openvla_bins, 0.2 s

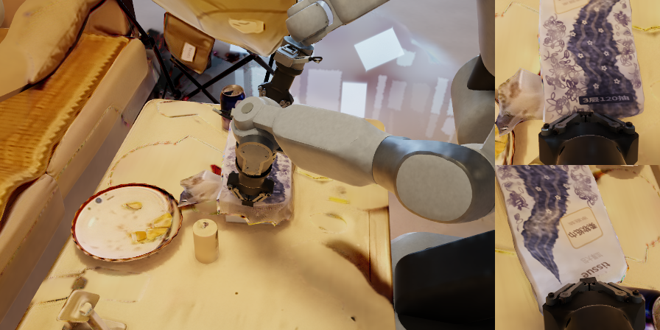R 30 -91 1356, -38 80 47, -87 -48 12, 0. L -1 93 1147, -7 54 84, 98 17 -3, 0. Camera 851, 0 -77 -64

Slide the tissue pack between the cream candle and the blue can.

114 130 126 129 128 129 0 112 129 126 129 128 128 0
